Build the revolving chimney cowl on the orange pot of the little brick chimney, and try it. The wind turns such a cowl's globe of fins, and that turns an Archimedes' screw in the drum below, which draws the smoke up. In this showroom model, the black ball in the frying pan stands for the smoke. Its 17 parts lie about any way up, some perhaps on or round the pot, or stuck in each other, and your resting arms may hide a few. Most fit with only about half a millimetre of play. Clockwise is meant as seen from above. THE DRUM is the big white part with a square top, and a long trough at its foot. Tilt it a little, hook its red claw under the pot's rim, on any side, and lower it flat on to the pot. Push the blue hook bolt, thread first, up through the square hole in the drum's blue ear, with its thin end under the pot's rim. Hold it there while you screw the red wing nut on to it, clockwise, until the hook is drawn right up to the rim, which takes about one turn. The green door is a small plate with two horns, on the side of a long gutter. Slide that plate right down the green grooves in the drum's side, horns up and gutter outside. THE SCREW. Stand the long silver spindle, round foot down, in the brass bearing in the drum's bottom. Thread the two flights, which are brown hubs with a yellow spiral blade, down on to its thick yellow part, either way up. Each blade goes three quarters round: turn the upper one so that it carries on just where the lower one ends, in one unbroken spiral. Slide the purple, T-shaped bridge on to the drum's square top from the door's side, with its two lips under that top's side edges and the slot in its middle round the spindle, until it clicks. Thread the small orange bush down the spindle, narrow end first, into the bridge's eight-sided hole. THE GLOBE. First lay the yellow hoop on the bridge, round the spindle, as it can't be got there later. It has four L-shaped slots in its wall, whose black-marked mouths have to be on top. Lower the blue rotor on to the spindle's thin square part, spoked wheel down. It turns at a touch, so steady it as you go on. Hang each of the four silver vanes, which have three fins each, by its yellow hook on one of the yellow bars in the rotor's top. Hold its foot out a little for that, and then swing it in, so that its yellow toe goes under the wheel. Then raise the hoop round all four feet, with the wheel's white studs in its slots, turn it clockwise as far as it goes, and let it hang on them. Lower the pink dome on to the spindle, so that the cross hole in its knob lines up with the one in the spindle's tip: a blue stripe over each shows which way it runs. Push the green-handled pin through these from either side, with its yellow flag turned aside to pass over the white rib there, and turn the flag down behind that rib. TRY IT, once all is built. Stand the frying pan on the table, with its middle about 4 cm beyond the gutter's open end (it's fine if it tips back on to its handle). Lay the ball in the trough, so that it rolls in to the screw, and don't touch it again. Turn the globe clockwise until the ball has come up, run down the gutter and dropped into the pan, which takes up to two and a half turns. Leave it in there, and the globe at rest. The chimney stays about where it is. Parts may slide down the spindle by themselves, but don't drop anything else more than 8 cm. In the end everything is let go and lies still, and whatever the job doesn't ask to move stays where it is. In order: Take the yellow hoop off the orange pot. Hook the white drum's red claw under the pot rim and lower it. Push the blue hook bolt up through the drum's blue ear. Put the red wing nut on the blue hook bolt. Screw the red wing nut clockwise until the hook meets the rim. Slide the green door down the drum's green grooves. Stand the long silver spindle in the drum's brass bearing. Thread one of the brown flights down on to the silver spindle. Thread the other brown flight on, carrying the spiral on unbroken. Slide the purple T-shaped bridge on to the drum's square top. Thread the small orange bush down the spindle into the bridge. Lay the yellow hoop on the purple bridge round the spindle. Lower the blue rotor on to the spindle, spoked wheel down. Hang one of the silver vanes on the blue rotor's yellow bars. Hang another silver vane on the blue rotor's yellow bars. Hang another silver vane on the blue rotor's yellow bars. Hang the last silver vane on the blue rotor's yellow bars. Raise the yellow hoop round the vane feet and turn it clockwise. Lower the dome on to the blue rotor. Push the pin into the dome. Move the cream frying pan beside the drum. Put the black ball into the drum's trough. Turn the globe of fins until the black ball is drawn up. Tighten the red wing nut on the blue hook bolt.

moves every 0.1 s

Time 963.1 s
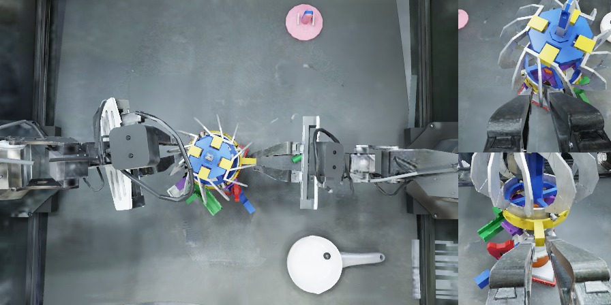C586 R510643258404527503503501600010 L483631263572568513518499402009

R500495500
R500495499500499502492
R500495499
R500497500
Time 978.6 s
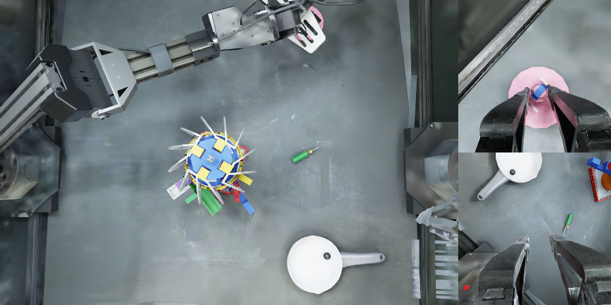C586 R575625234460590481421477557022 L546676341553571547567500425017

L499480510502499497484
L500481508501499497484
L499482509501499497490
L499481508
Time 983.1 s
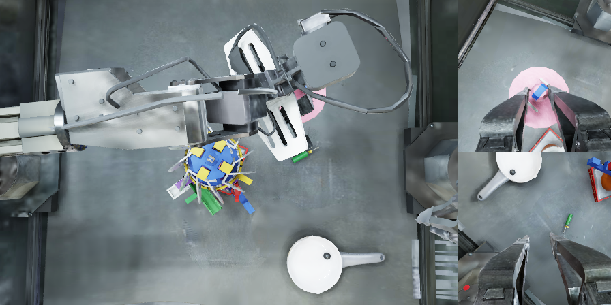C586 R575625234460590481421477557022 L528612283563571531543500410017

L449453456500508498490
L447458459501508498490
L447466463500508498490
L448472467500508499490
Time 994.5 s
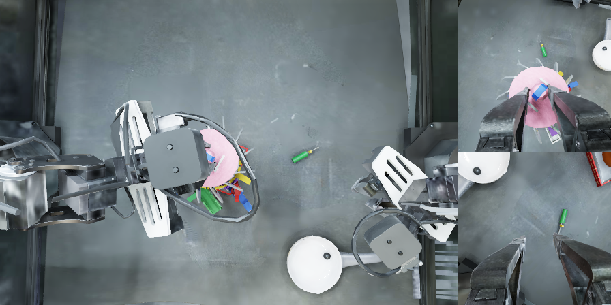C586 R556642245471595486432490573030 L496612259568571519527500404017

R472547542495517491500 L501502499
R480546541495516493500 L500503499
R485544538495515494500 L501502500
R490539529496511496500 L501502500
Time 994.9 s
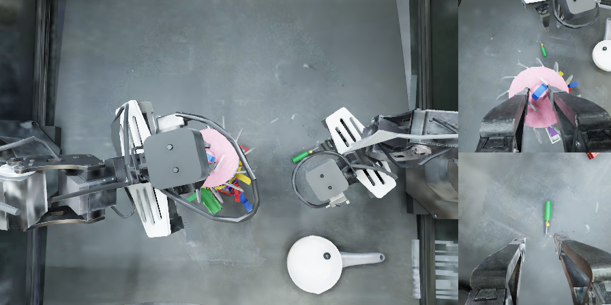C586 R547658260477596486447500584030 L496612259568571519527500404017

R494535521497509497500 L500502500
R497528511498506499500 L501503500
R499524505499503499500
R501514501
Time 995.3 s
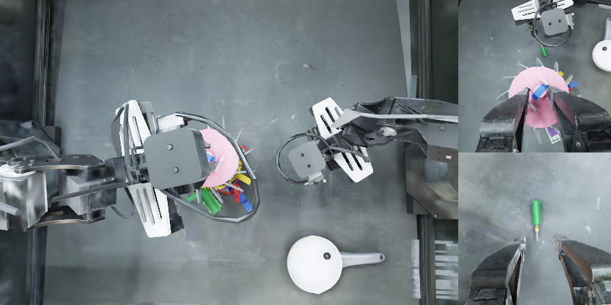C586 R545667264478596485452502588030 L496612259568571519527500404017

R503506500 L501502500
R503501500 L501502499
R504500500
R504499500
R504500500 L500502500
R504500500
R504500500
R504499499
R504499499
R504500499
R504500500
R504500499
R504499500
R504500500
R504500500
R504500499
R504499499
R504499500
R504499499
R504499499
R504500500
R504500499
R505500499
R504499500
R503506498
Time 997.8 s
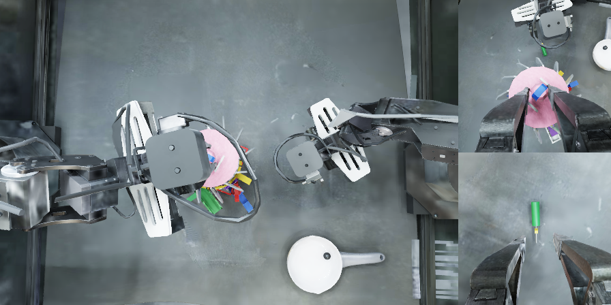C586 R545669264478596485452502588030 L496613259568571519527500404017

R501512496
R501517495
R500519494
R500517494
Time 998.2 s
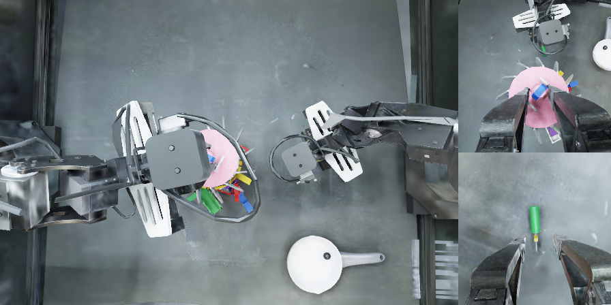C586 R544675264478596486453502588030 L496613259568571519527500404017

R500514494
R502512495
R503507495
R503506496
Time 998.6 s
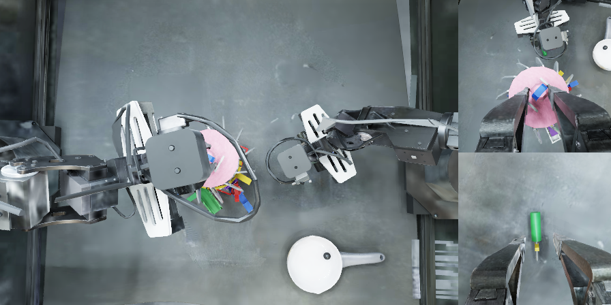C586 R543679263478596486453502588030 L496613259568571519527500404017

R503506495
R503508495
R503508495500499501500
R502506496
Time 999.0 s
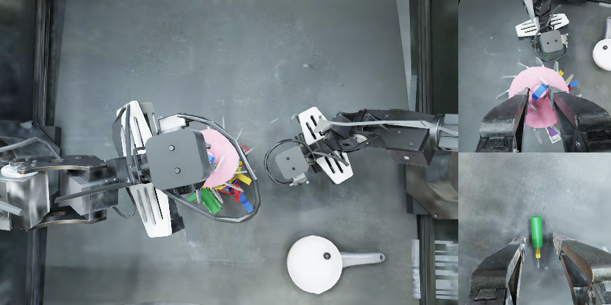C586 R542681263477596486453502588030 L496613259568571519527500404017

R503503497
R504500496
R504500497500499500470
R505499496500499500470
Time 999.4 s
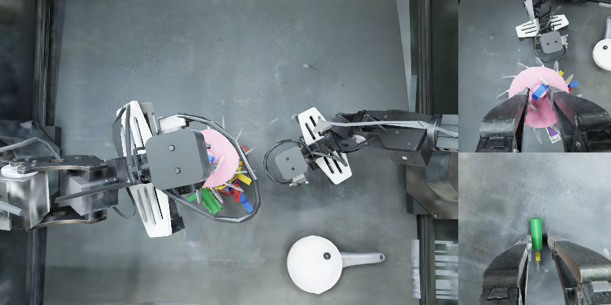C586 R542682263477596486453502588014 L496613259568571519527500404017

R505499497500499500484
R505499496500499499490
R504499497500499500490
R504499497500499500491
R505499497
R505499497
R505499497
R505499497
R505499497
R505499497
R504498497
R504499497
R504499497
R505499497
R504499497
R505499497
R505499497
R505499497
R505499497
R505499497
R505499497
R505499497
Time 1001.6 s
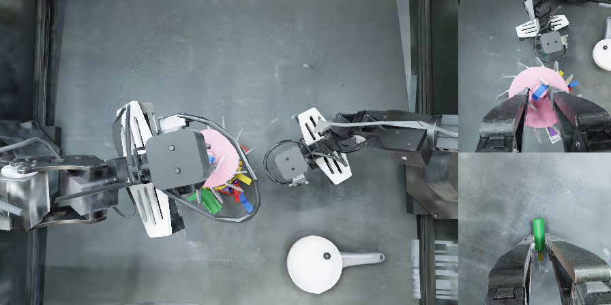C586 R542682263477596486454502589011 L496613259568571519527500404017

R504499497
R502499498
R501499498
R501499498
R502499499
R502499499
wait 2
L500500500500500500514
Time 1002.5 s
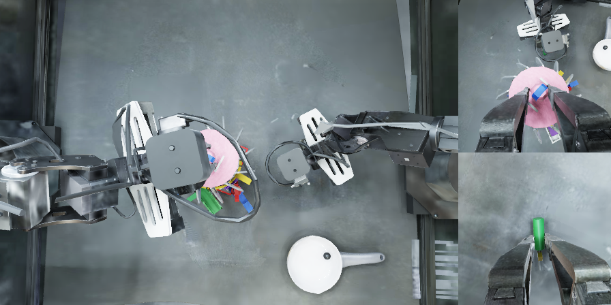C586 R543682262477596486453502588011 L496613259568571519527500404018

L501499500500500499514
L500500500500500500511
hold
hold
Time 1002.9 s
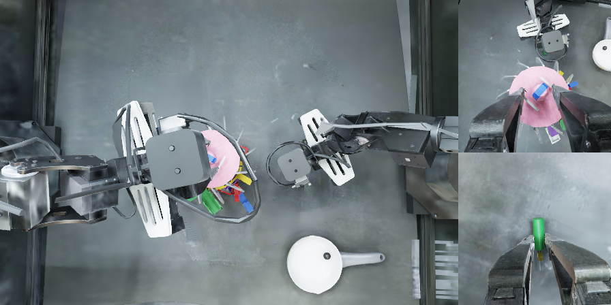C586 R543682262477596486453502588011 L496612259568571519527500404029

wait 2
R497489498500502501490 L498490499501501499500
R495479495500504502490 L496480499
R495476490499508503490 L495473497502502499500
R494477486499511504490 L493468494503504498500
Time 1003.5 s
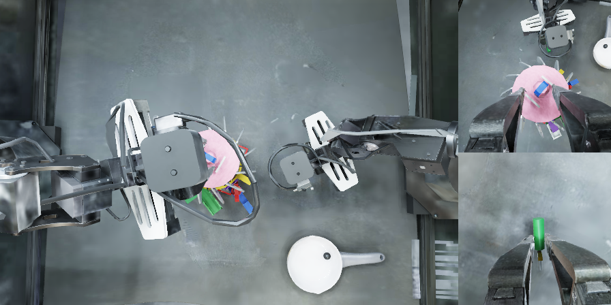C586 R543676259475596486459502591011 L495609259567572519526502403029

R493481478496517505490 L494472492505508500500
R494485471494520506490 L494475490508512501500
R493488465492523508490 L497481487511516502500
R493490462490524509490 L499486484513520503500
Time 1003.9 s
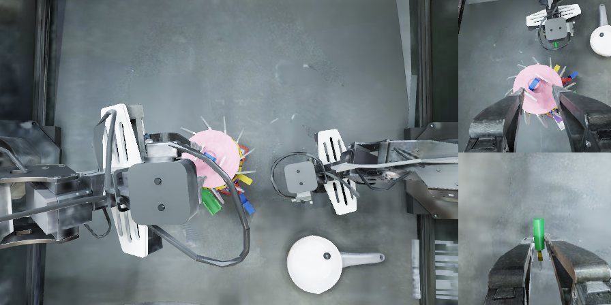C586 R541671248465593487484508598011 L493604256567573517509514401029

R492490462488524510490 L502491483516523503500
R490489462486523511490 L503495482517524504500
R482488465485520514490 L504502481518525504500
R474487468485518517490 L504508481517525505500
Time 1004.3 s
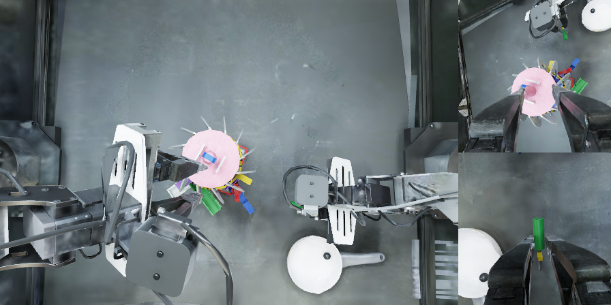C586 R538668236451586484507522597011 L494603251567573513482533407029

R461482473487515522490 L505512481517526504500
R452479475489512525490 L504516481518526504500
R448476480491510528490 L503519480518526504500
R445472482492510531490 L502521480518526505500
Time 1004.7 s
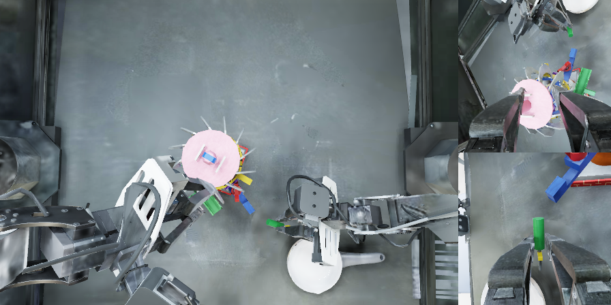C586 R523661226424563483513541590011 L495608244566574508449552432029

R447467485493509532490 L502521481518526504500
R452465487494508531490 L501521481517526504500
R461467489495507529490 L500521480517526503500
R468468490495507527490 L500521480517526503500
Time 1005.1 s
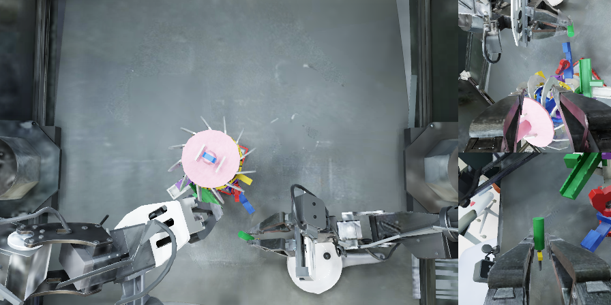C586 R510653222408536487506549587011 L496614239565576504431561462029

R476471492496506524490 L498521479517527502500
R482473493496505521490 L498521480516526502500
R487477494497504518490 L497519480515525502500
R490480495497503515490 L497519480515524502500
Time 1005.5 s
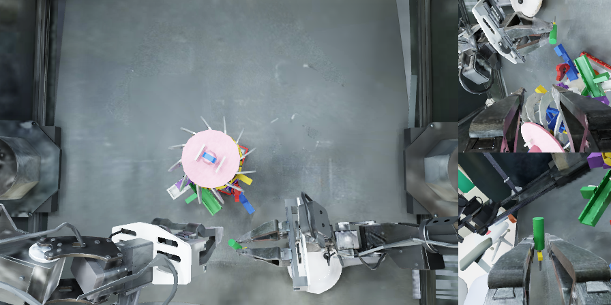C586 R504645220401510492498552585011 L496621232563577499423563505029

R493487497498502510490 L496519482513521502500
R495491498499501505490 L496517484512520502500
R495495498 L496515487510517501500
R495495499 L496514488508515501500
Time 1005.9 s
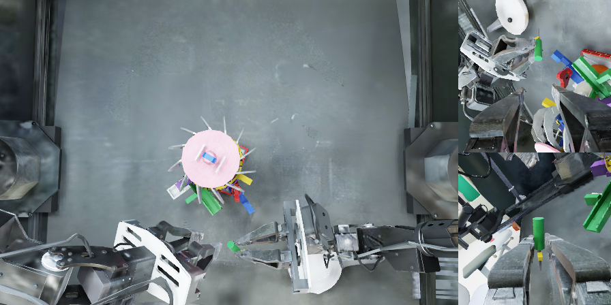C586 R504643220400505493497553585011 L495626227562578497426560531029

R496495499 L497512489507512501500
R496496499 L496511491506510501500
R496496498 L496507494503506501500
R496496499 L497504496501503501500
